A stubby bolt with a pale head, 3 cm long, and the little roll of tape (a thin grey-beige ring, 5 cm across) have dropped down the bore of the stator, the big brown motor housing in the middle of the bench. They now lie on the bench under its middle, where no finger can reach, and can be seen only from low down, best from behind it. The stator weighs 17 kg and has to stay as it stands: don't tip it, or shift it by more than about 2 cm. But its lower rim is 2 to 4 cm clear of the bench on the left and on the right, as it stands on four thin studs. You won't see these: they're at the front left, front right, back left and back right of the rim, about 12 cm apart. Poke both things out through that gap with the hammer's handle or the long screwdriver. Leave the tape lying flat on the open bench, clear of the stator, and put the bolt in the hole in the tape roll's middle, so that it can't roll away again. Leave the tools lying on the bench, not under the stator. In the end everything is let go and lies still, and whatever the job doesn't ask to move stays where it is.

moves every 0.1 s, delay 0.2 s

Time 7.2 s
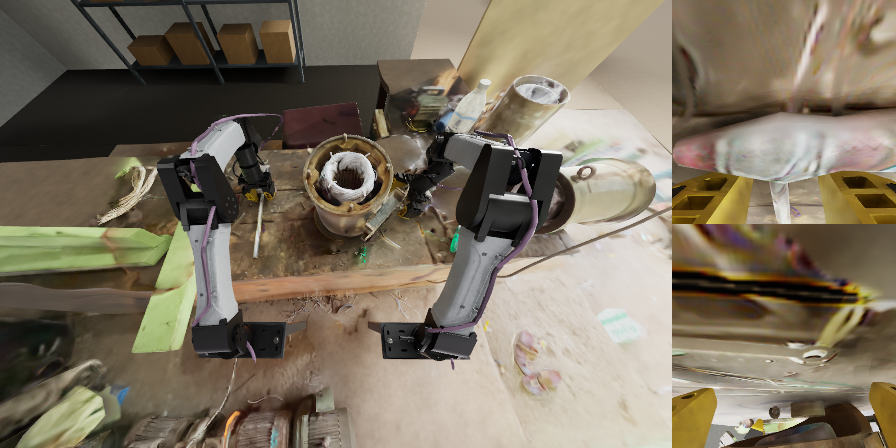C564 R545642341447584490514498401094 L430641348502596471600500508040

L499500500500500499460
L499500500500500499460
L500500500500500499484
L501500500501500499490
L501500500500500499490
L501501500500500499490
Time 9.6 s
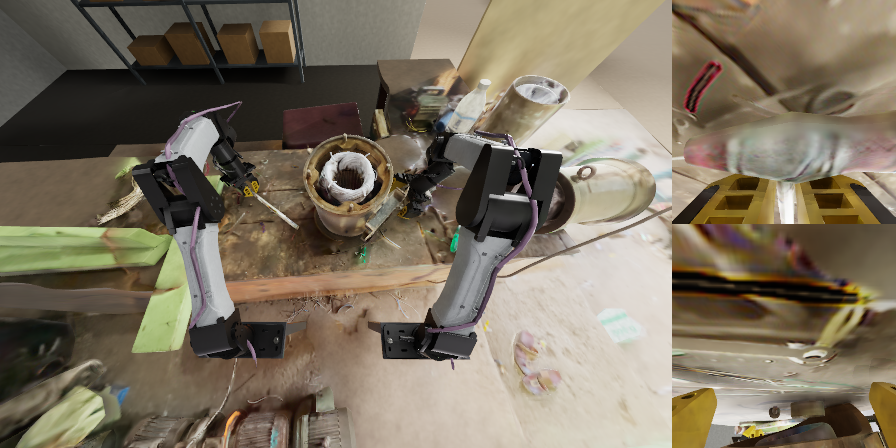C564 R545642341447584490514498401094 L421637353519597483558503581011

L513491504503482498490
L515483508506488500490
L516482509508493500490
L516483509507496500490
L517483509507497500490
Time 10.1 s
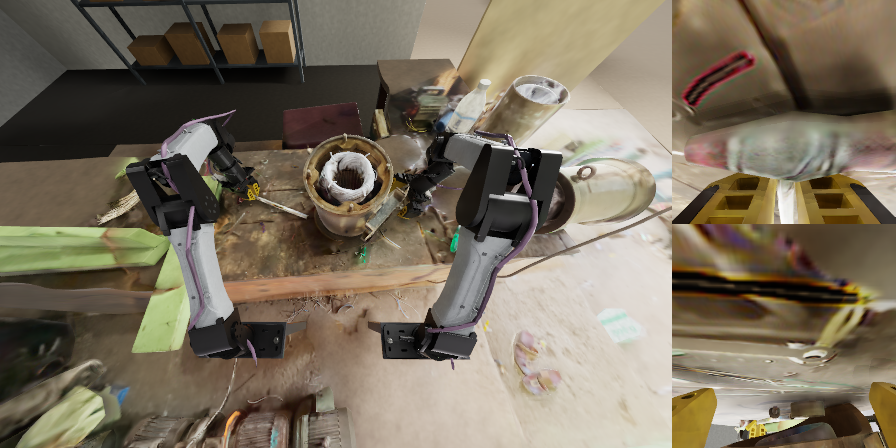C564 R545642341447584490514498401094 L421641351524596484536507593011

L517484508507498500490
L517485507507499499490
L516485507506499499490
L514485508506499499490
L512485508506500500490
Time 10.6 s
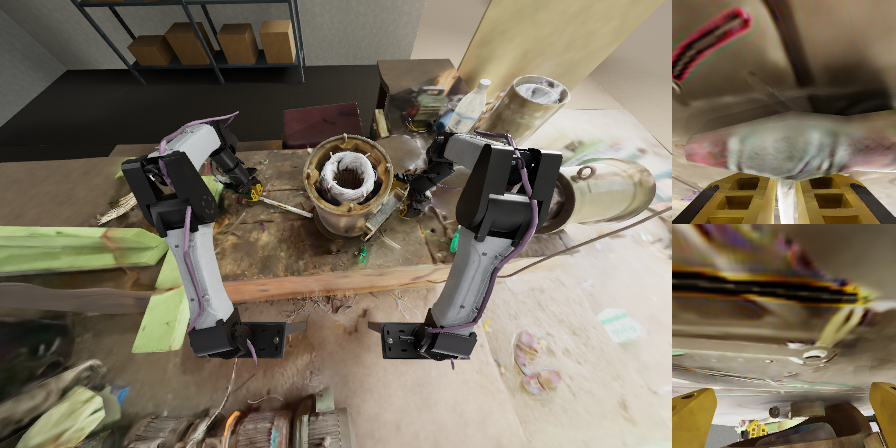C564 R545642341447584490514498401094 L424641351524596486534505594011

L511485508506500500490
L510485508505500500490
L510485508505500500490
L510485508505500500490
L507485507505500500490
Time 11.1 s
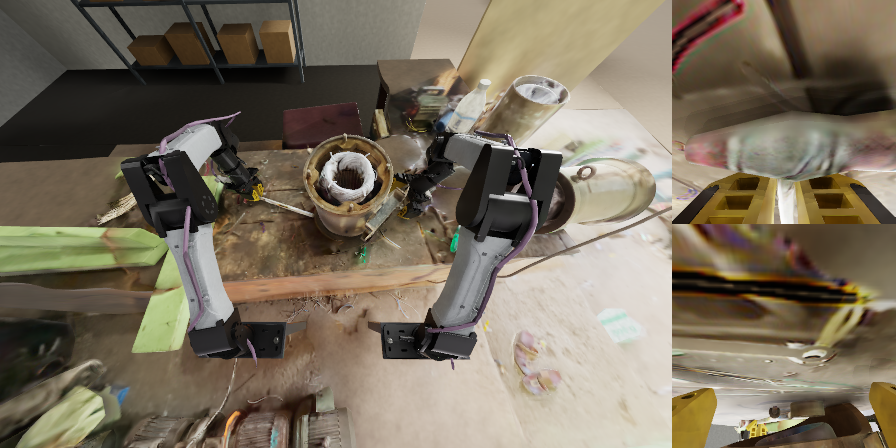C564 R545642340447584490514497401094 L425641351524596486534505594011

L503486505504500500490
L500488503503499499490
L499493500
L499497499
hold
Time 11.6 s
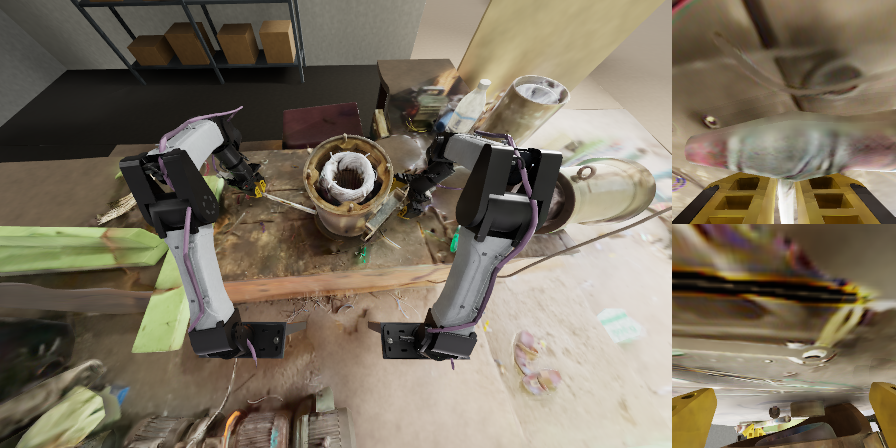C564 R545642340447584490514497401094 L428638353524597491535501594011

hold
L500501498
L499501498
L499501498
L499501498
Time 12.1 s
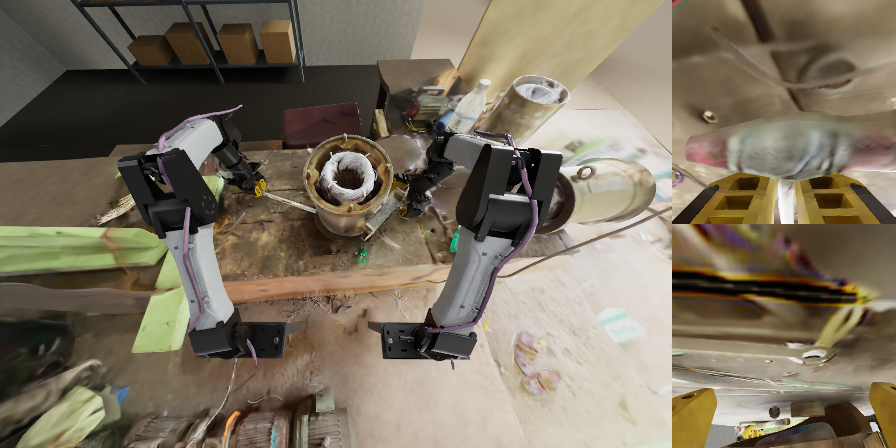C564 R545642340447584490514497401094 L428637353525596491534500594011

L499501498
L500501498
L500501498
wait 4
L512504495
L525507491
L536506489
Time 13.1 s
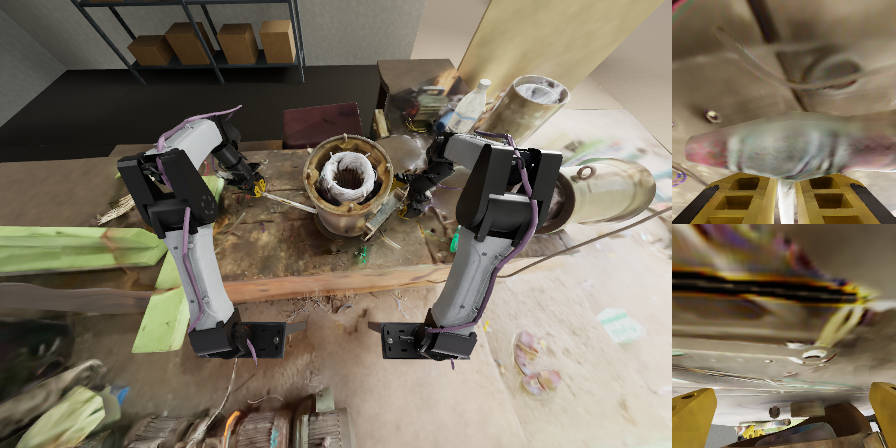C564 R545642340447584490514497401094 L428638352525596490534501594011

L543501495504500501490
L545496500507500501490
L543495500507499501490
L540497500506498501490
L540499499506497501490
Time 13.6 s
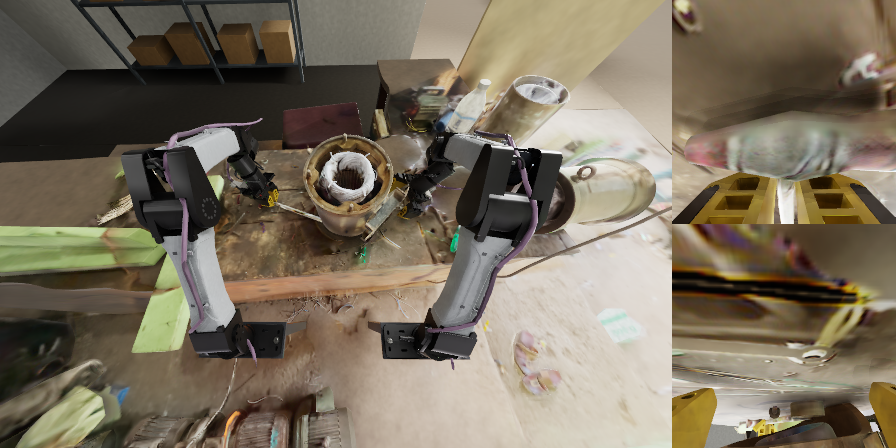C564 R545642340447584490514497401094 L443640343524596485536505593011

L540500498505496500490
L539499498505495500490
L530497503505491500490
L521497507505487500490
L514498509505483500490
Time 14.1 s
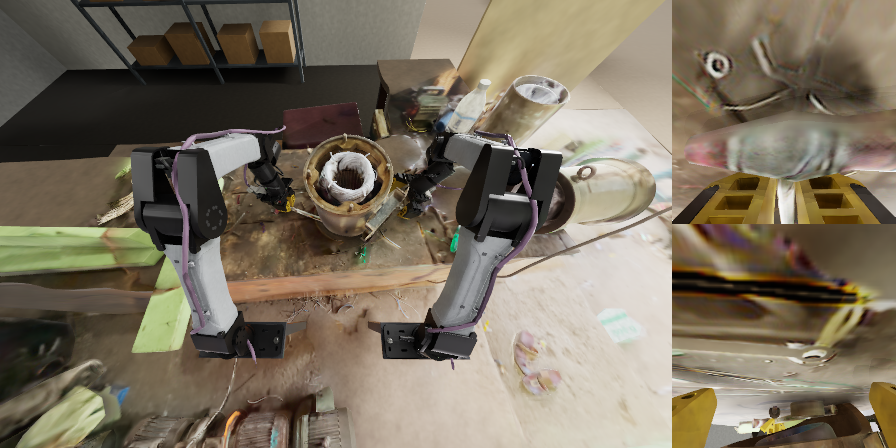C564 R545642340447584490514497401094 L456640338523596486535505593011

L512498509505482500490
L511498509505484499490
L510498511505488499490
L498498507505492499490
L486498501505494499490
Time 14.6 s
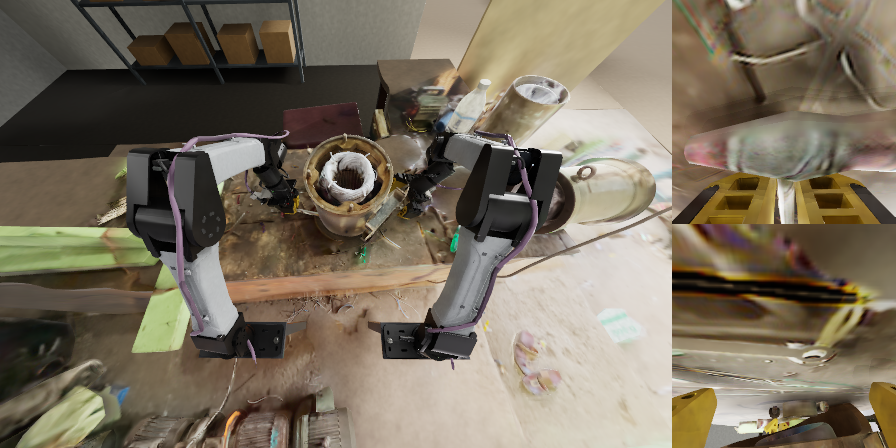C564 R545642340447584490514497401094 L460640337524597491517505598011

L475498494504493500490
L467497493503491500490
L464497493503488500490
L464498492502485500490
L466499490501484501490
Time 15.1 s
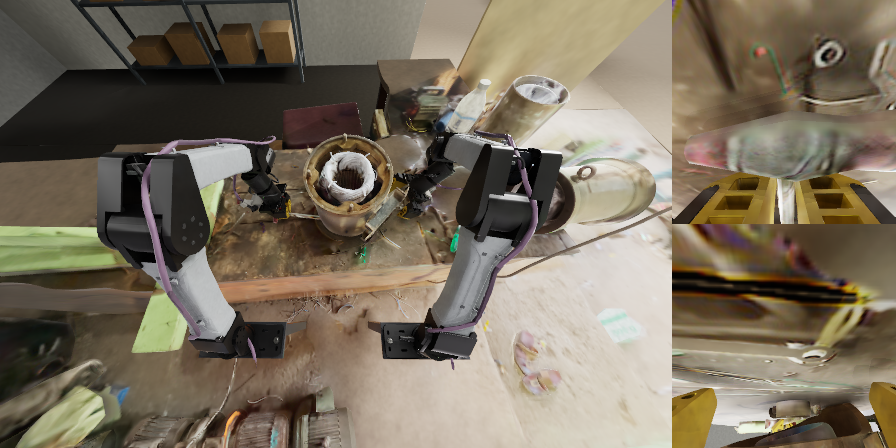C564 R545642340447584490514497401094 L450640331525596492506506600011

L470499492500484501490
L477499496501487501490
L494500504502492501490
L507501509502496501490
L514501512503498501490
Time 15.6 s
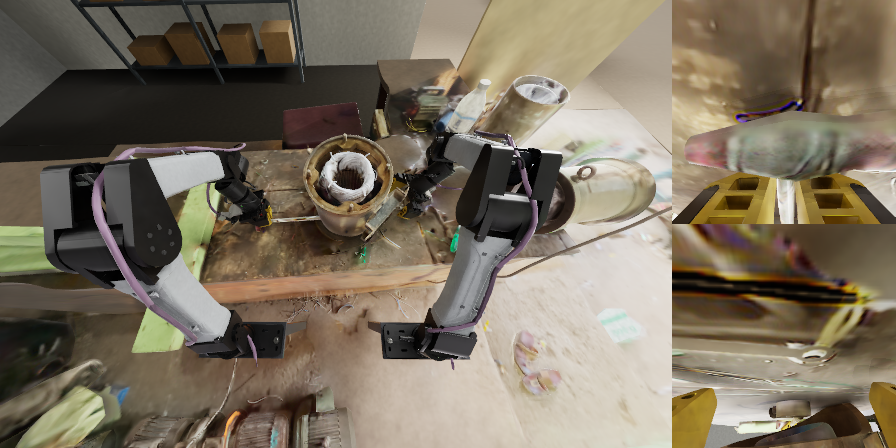C564 R545642340447584490514497401094 L439639325526596494489510599011

L513501511503499501490
L512501512503499501490
L510501513503499500490
L511501514504499500490
L512501514504499500490
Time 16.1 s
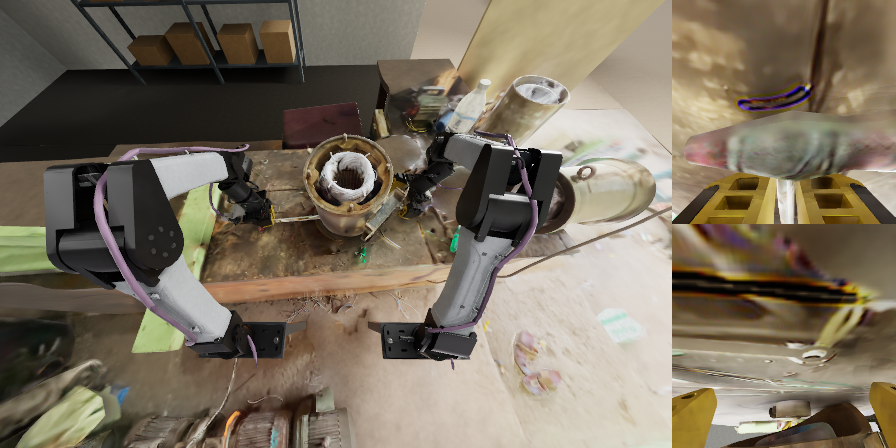C564 R545642340447584490514497401094 L442639325526596493487510599011

L512501515504499500490
L512501515504500500490
L509501515504500500490
L507501515504500500490
L505501515504499500490
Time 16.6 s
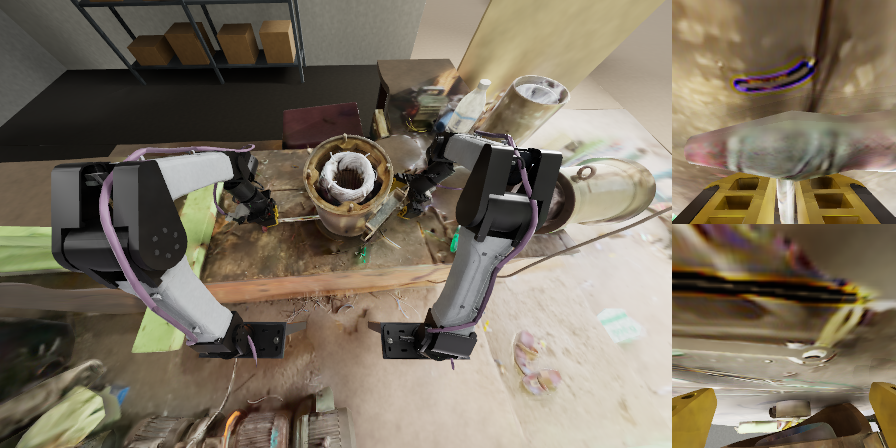C564 R545642340447584490514497401094 L445639325526596493486511599011

L504501515504499500490
L504501514504500500490
L504501514504500500490
L504502512503500500490
L502504507
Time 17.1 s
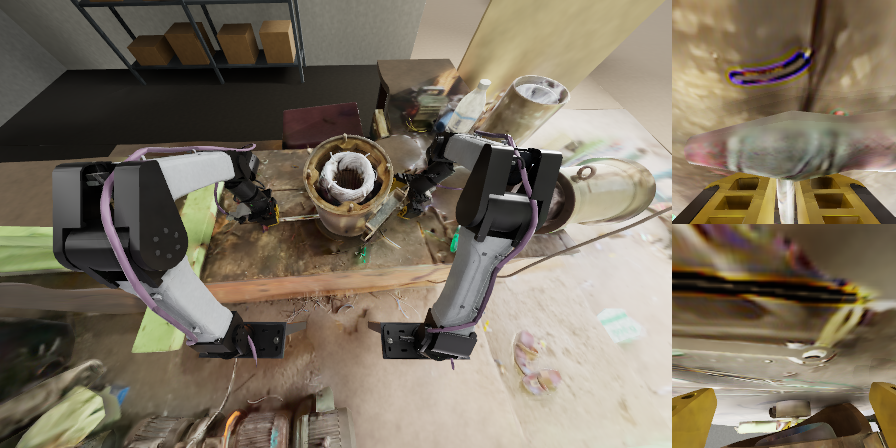C564 R545642340447584490514497401094 L446638326526597495486509599011

L501505503
L500504500
hold
hold
hold
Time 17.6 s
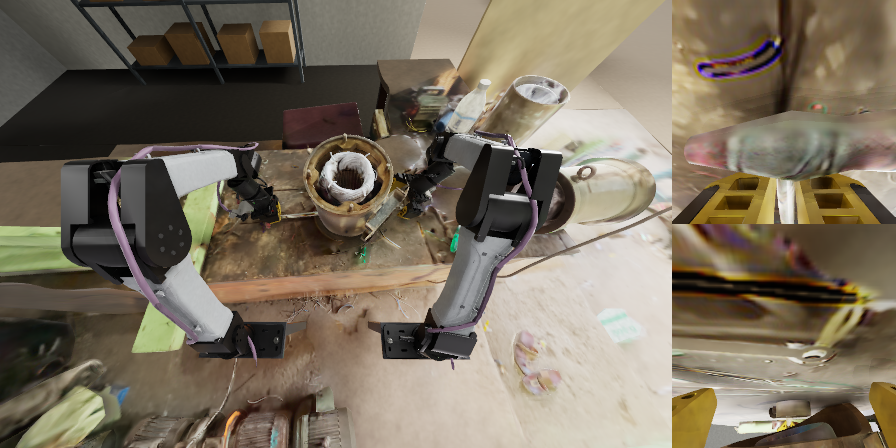C564 R545642340447584490514497401094 L446639329526597496486507599011

hold
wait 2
R497500500500495499500 L510500500
R493501501501489498500 L520501502500499499490
R490502501501484497494 L528501503
R487502502502481497494 L531501505
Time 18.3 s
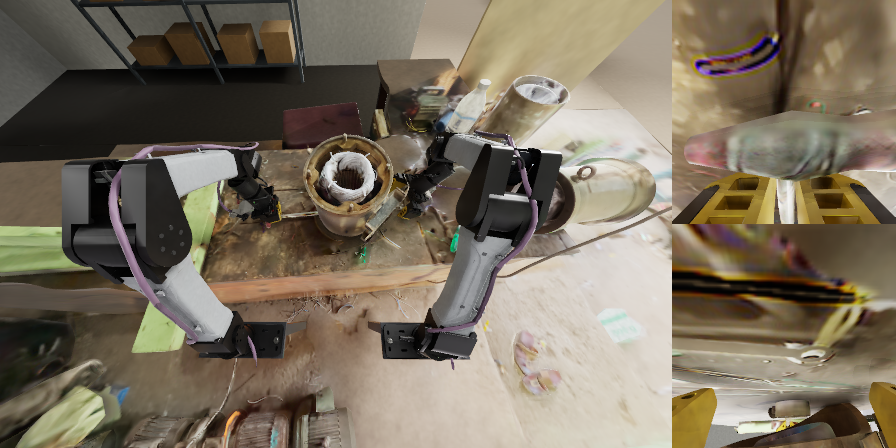C564 R544642340447584489515497401094 L447639329525597497486507599011

R487501499502480496493 L530501506
R490500496502481496500 L529501507
R492500494502483496500 L529501506
R492501494502484496500 L529501506
R495501497502488497500 L519501505
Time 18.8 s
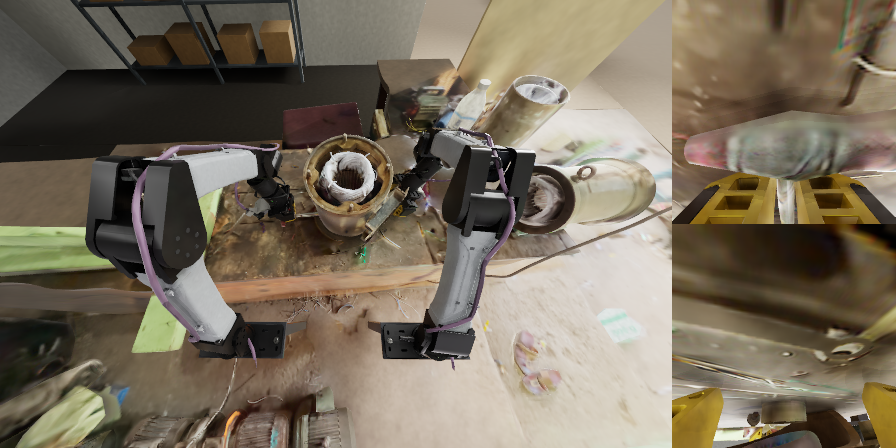C564 R539643340453586479536497407086 L461639330526597496487507599011

R495501497502489497500 L517501505
R496500497502490498500 L516501504
R496500497502491498500 L517501504
R497500498502492498500 L513501503
R496500498502493498500 L511500503
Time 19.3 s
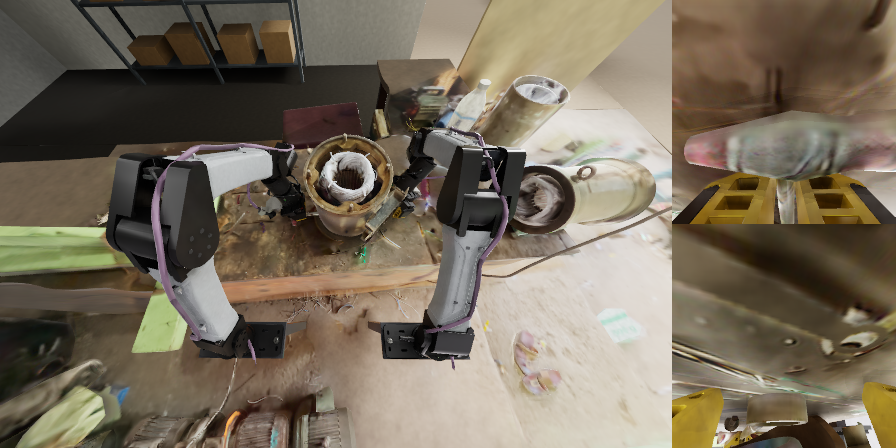C564 R537644338457587475545497411086 L468639331526596496486508599011

R497500498501494498500 L508500504
R497500497501494498500 L509500504
R496500497501494498500 L510501503
R496500496501494498500 L510501502
R496500496501494498500 L510501503
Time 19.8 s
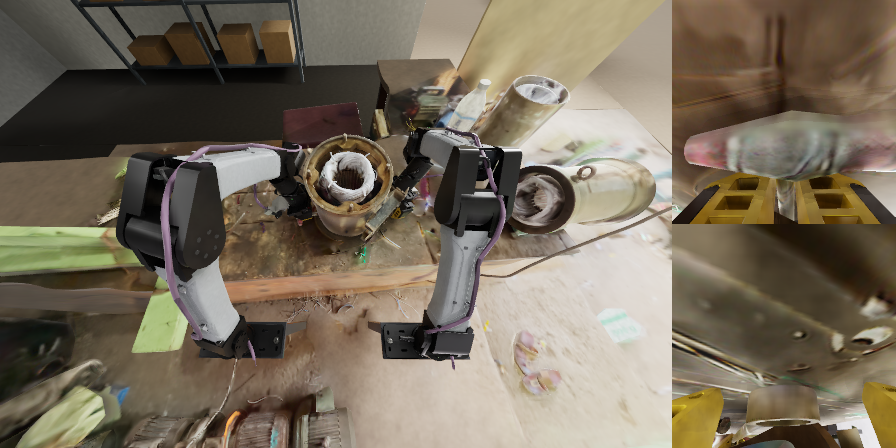C564 R536644337459587474550498414086 L473639331526596496485508599011

R497499496501495499500 L508501504
R498499497501496499500 L505501504
R498499497501496498500 L502501504
R498499497500496498500 L500501503
R498499497500497498500 L500500504
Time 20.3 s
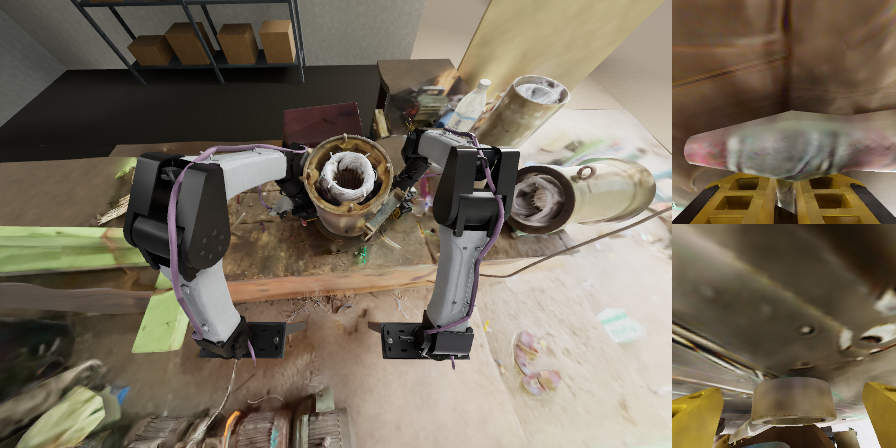C564 R536644337460588473553498415086 L476639331526596496485508599011

R498499498 L500500504
R499499498 L500501503
L500501503
hold
hold
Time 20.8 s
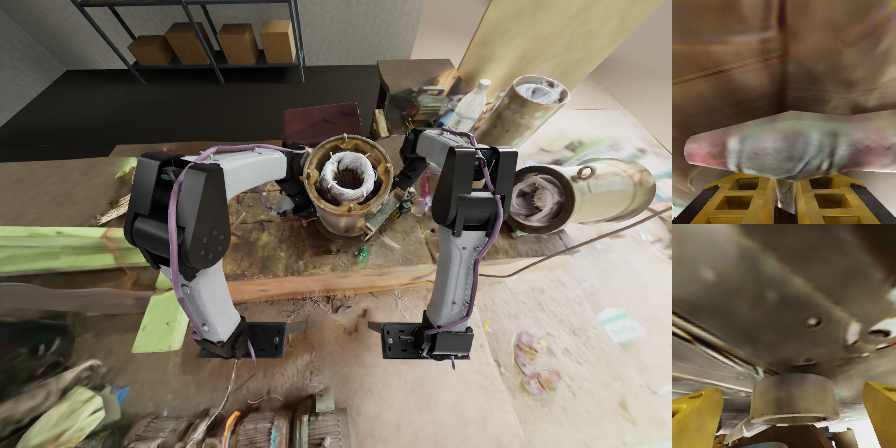C564 R535644336461588472555498416086 L476639331526596497485507599011

hold
hold
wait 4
R501499501501500500460
R501499501500500500460
R501499501501500500473
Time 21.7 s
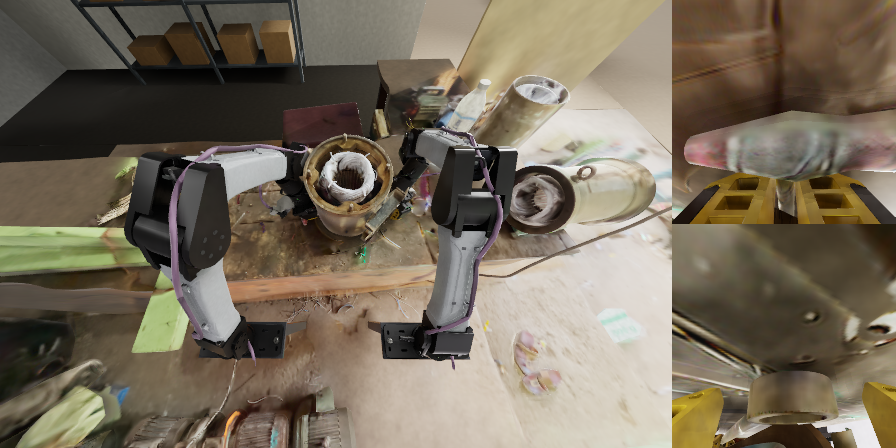C564 R535644336461588472555497417068 L476640331527596497485507599011

R501499502501500500493
R501499502501500501494
R501499502501500501494
R510493504501500500504 L485500499500502500490
R519486506 L470499498500504500490
R520484506 L467500497500505500490
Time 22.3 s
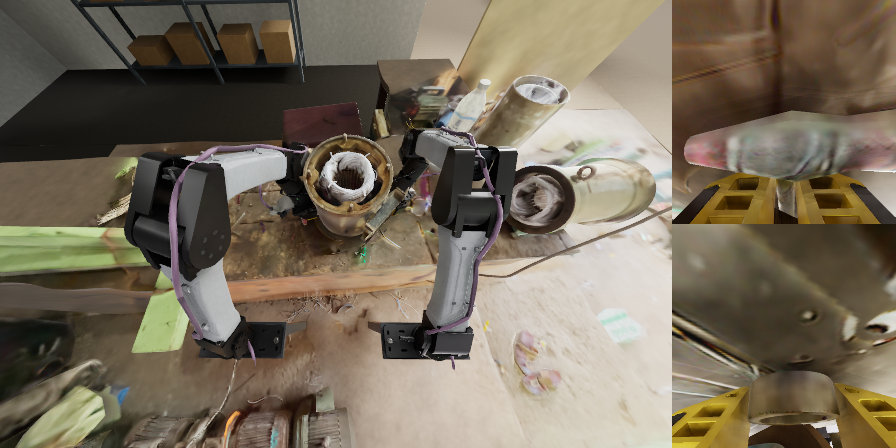C564 R535644335462588471556497417048 L476640332526596497485507599011

R528484502 L458500493499506500490
R533487493 L457499488498509501490
R528489491498500502500 L464498486498509500490
R525489482 L462497486498509501490
R521489473 L460496485498508501490
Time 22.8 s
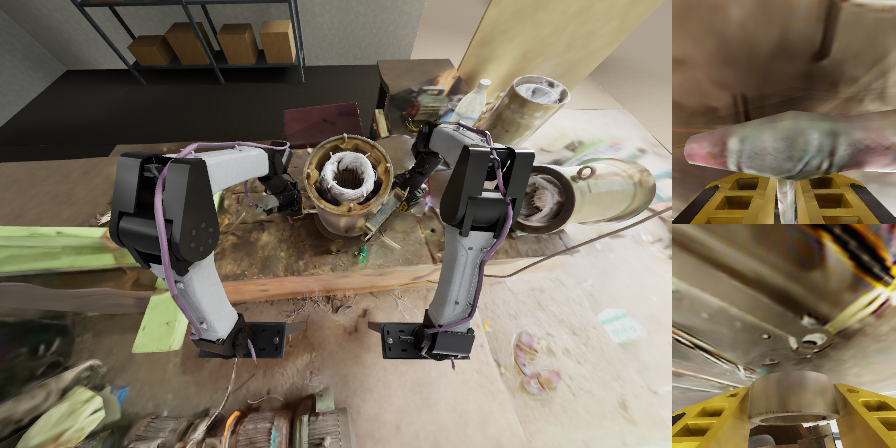C564 R545640336464589472555496417048 L463640334526596498488505599011

R515489473501498502500 L466496485498507501490
R514490475504498502500 L464496485498506501490
R515493475505499502500 L464495486498505501490
R513496475504499502500 L468495486497505501490
R513500480505499501500 L463495488497503501490
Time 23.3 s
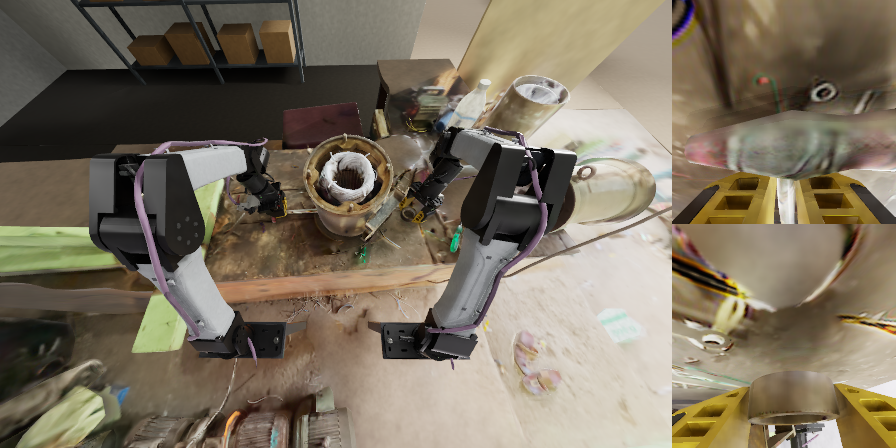C564 R553638322463587468556494417048 L448641334526596497493505600011

R511505486506499501500 L460494491497501501490
R508506491505499501500 L467494494
R505507497505500501500 L465495497498499501490
R504508501505500501500 L468499496497498501490
R503508501504500501500 L469500495495497501490
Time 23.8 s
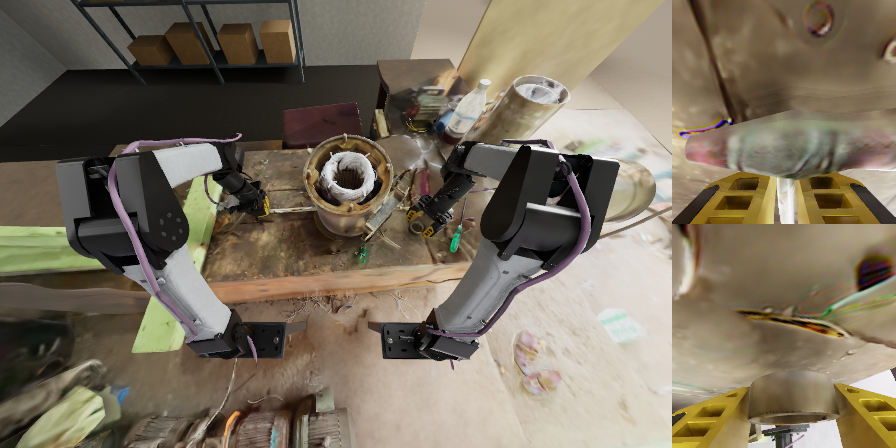C564 R557639313463587469556494417048 L434639335525597499491504599011

R502508503504500501500 L486501493495498501490
R502508505504500501500 L503501493495500501490
R501508505503500501500 L515501491496502500490
R500506504503501502500 L516501491496502499490
R500504503 L514501491496501499490
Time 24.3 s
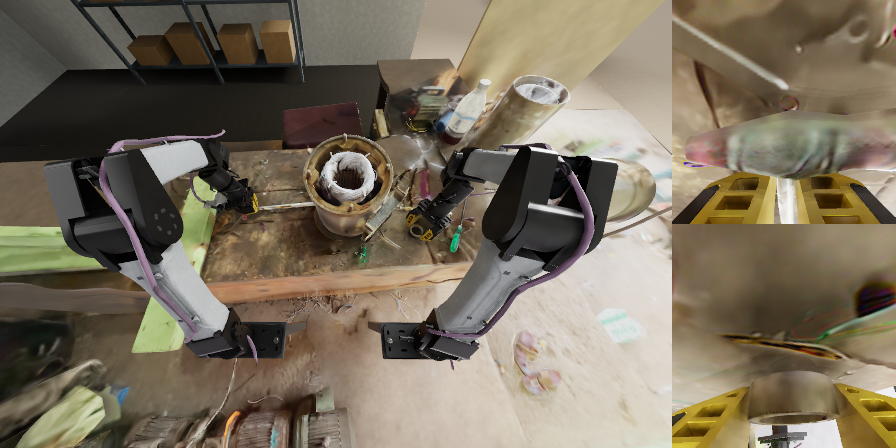C564 R558642312464588470557496418048 L427639337523597499487504599011

R499503502 L511501490496499499490
R499502503 L511502491496499499490
R499501503 L512502491496500499490
R499501503 L513502491497500500490
R498501503 L512502491497500500490
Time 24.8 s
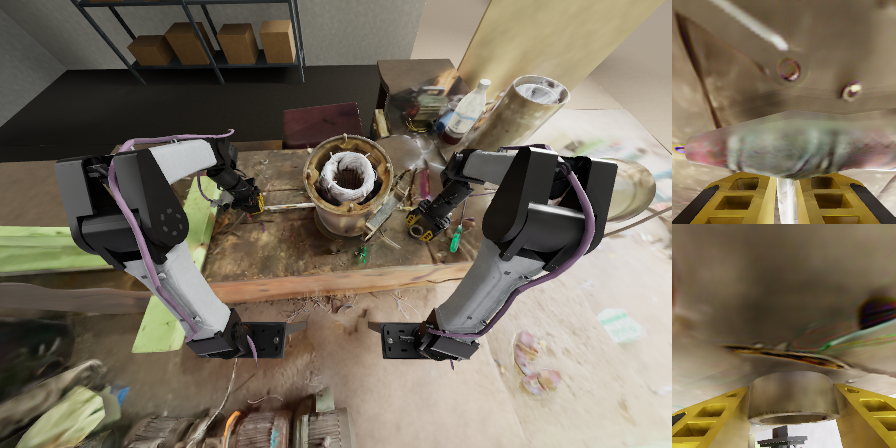C564 R558643313464589471557496418048 L431639337523597498488504599011

R498501502 L509502491497500500490
R498501502 L505502490497499500490
R498501501 L503502490497499500490
L502502490497500500490
L502502490
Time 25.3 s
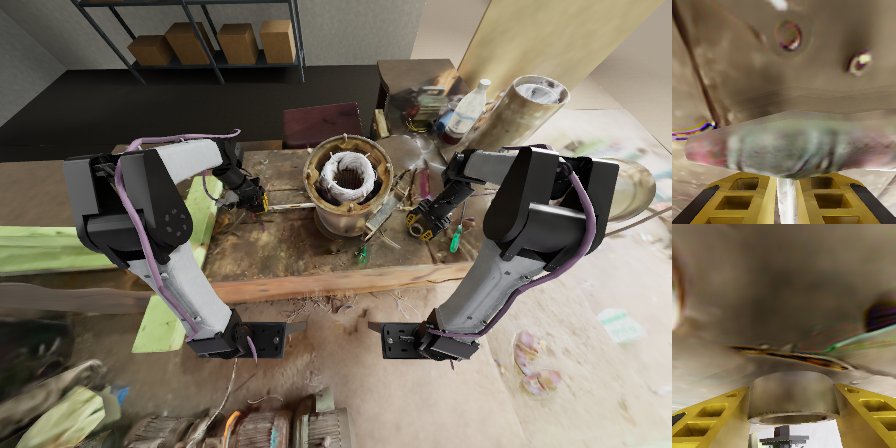C564 R558643313462588473556498417048 L434639337523597498488505599011

L501502490
L501501491
L500500493
L500498495
L499498496
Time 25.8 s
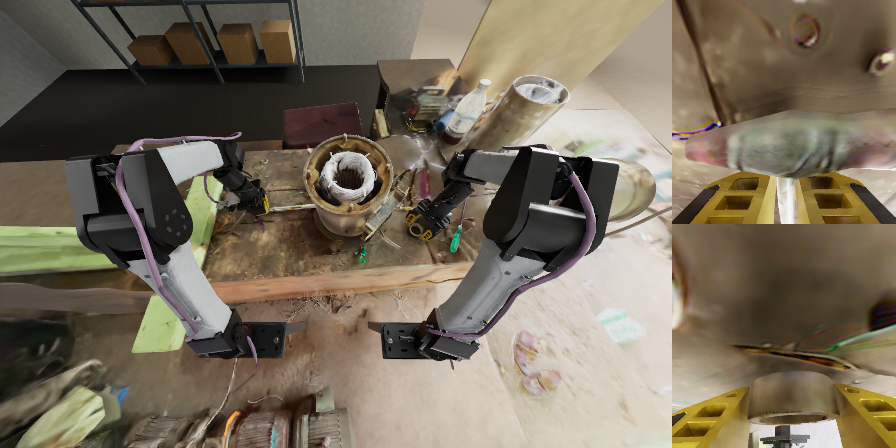C564 R558643313461588473556499417048 L434640336524597497487507599011

L499497497
L499497498
L499498498
L499498498
L499499499
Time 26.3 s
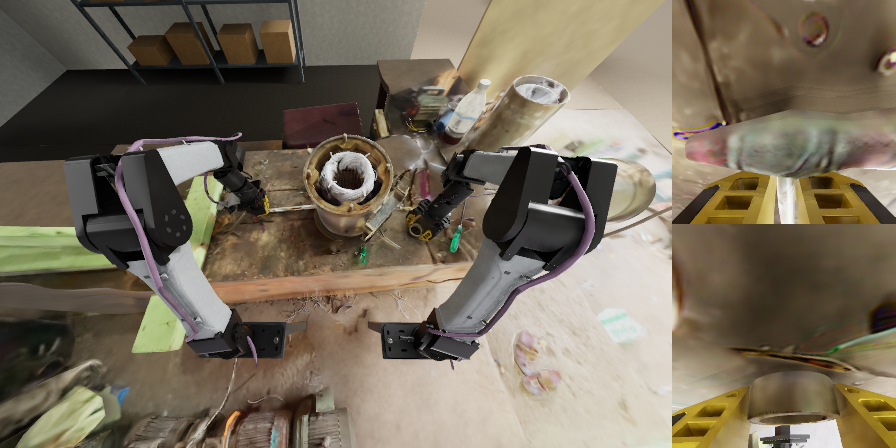C564 R558644313461588472556498417048 L435639335523597496487507599011

hold
hold
hold
R501500500500500499523
R501500500500500499523
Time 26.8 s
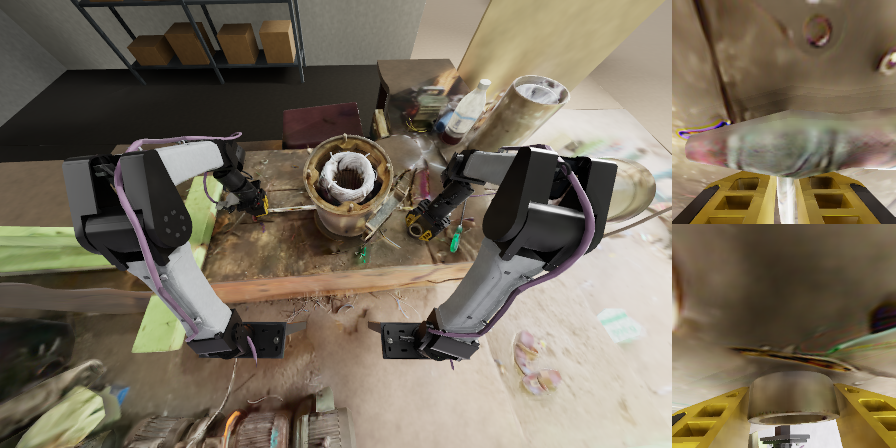C564 R558644313461588472556498417048 L434639335523597496488507599011

R501500500500500499515
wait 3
R499488499
R498475498
R496469504500503500507
R495464511500506501507
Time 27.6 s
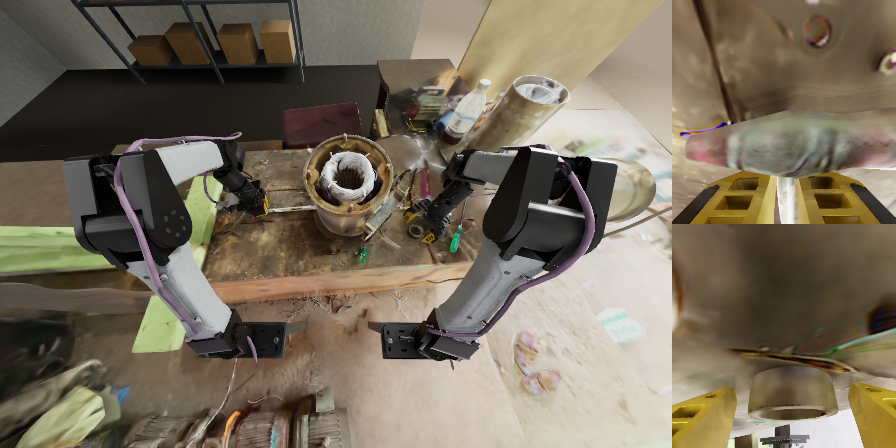C564 R558643313462588472556498417069 L434639335523597496488507599011

R492469525500512502500
R488477534499517504500
R486486526497515504500
R482496526494517506500
R479499527493520507500
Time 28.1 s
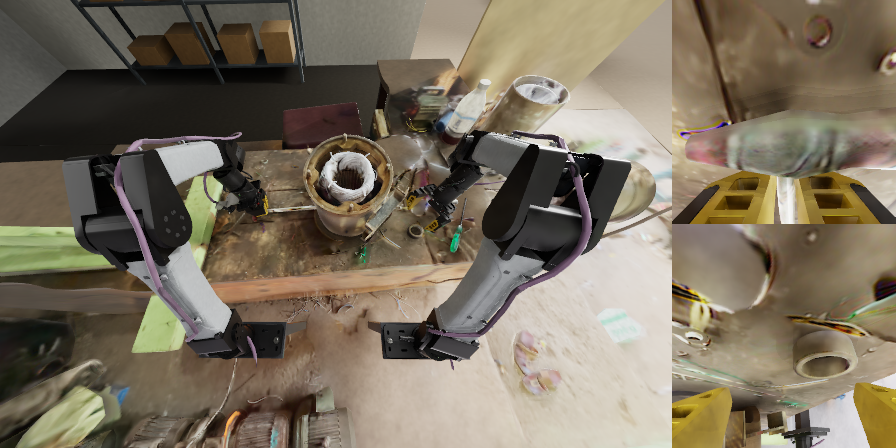C564 R558634325459589481545501411075 L434639335523597496488507599011

R483498525495517506500
R478498527497518506494
R475499527497518505494
R476500527498516505500
R477503526499514504500
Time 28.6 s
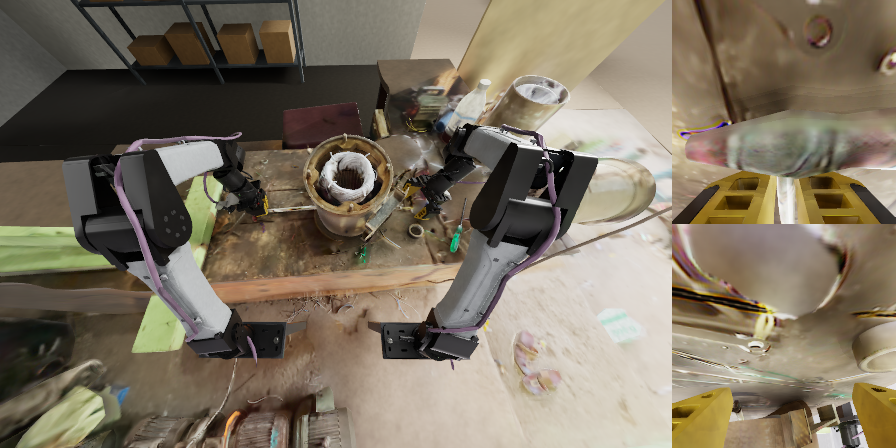C564 R554635333453587484528498404072 L434639335523597495488507599011

R480505523500512504500
R482505521500511504500
R484505519501509503500
R487505515501506503500
R489506512501504503500
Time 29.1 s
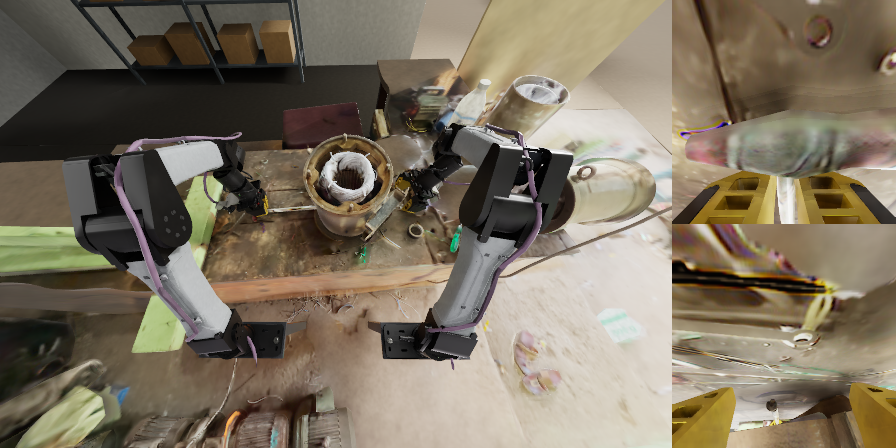C564 R548637341449585490513496401071 L434639335523597495488507599011

R490507509501502502500
R491507508
R491507508
R491507506
R492505505
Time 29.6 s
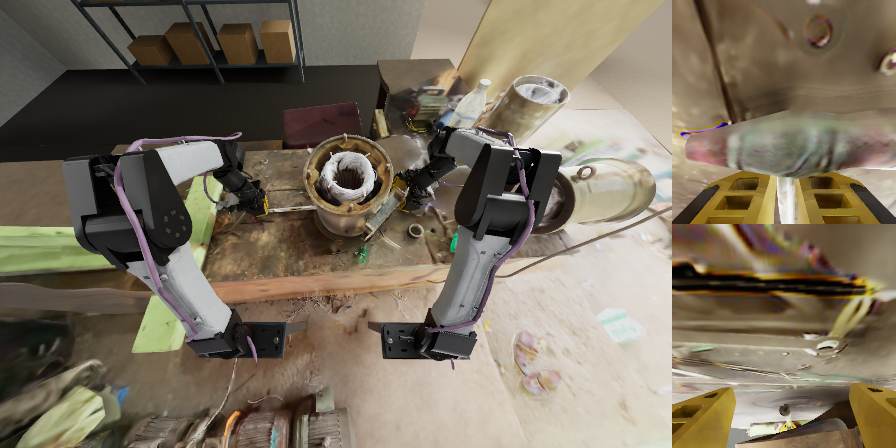C564 R546640344448585492509496400071 L434639335523597495488507599011

R493503504
R494501503
R494501502
R494501502
R494501502
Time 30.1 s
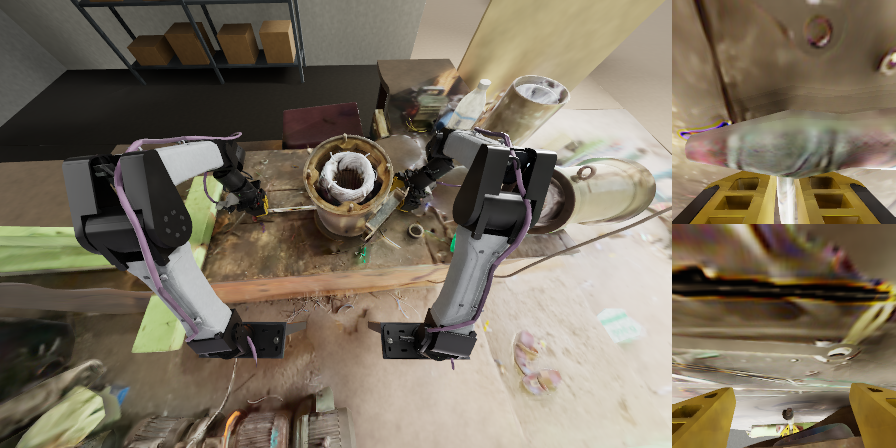C564 R545641345448585493509497400071 L434639335523597495488507599011

R494501502
R496500501
R498500501
hold
hold
hold
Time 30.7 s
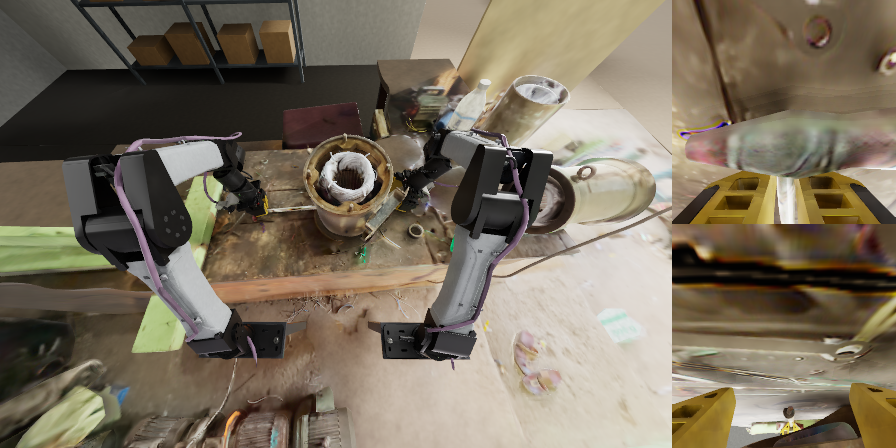C564 R543642345447584493509497400071 L434639335523597496488507599011

hold
L504500503
L506500506501501500490
L508501508501502500490
L509503505
L509505504500502499490
L509507503
L509508504499502499490
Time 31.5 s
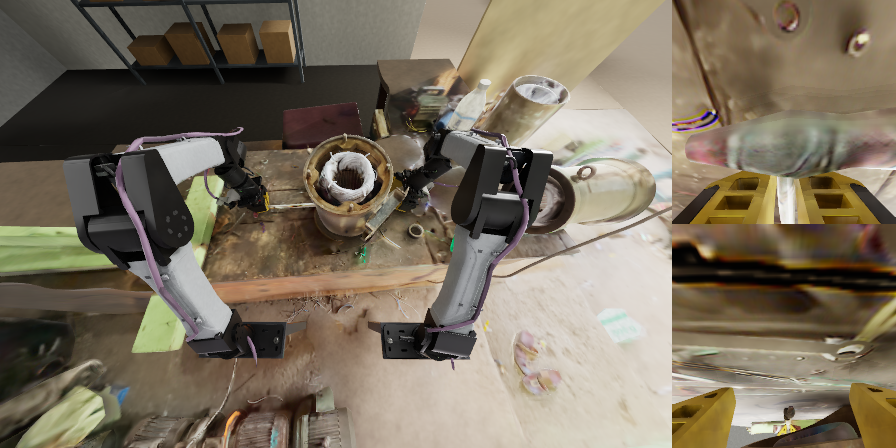C564 R543642345446584493509497400071 L436637338521598498490504599011

L510507506
L509507504
L506507502
L504507499
L503507499
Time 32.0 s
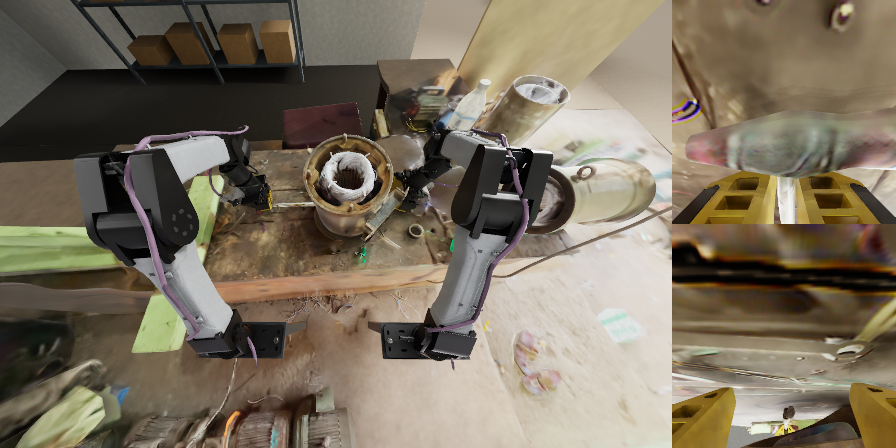C564 R543642345446584493509497400071 L438638339521598499493503600011

L503507499
L503507499
L503506499
L503503499
L502502499
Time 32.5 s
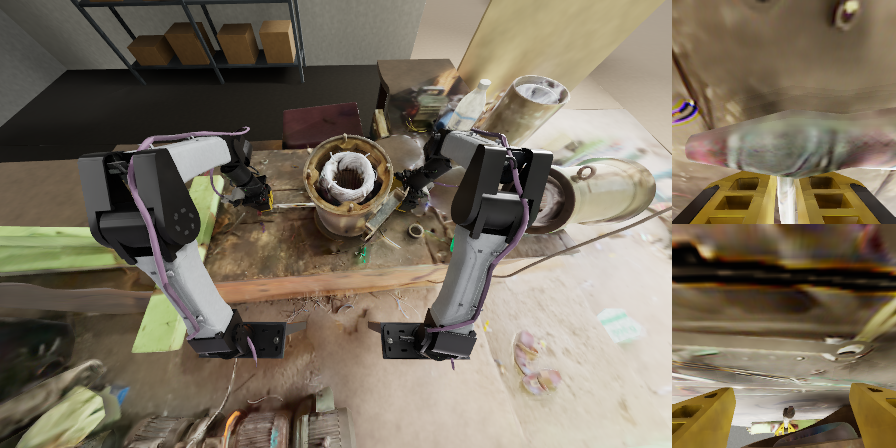C564 R543642345446584493509497400071 L438639339522598497492504600011

L502502499
hold
hold
hold
hold
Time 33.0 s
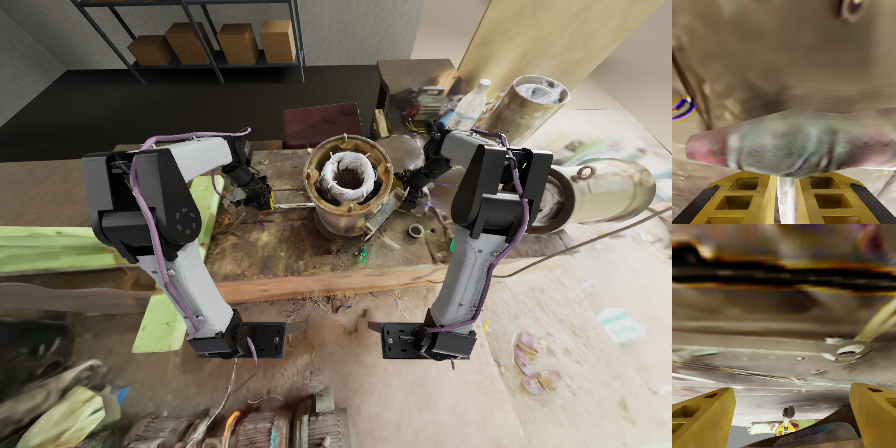C564 R543642345446584493509497400071 L439639339522597497492505600011

L507501500
L514501501
L520501501501500500490
L522501501
L521501501
L520500500
L512500500
L511500499
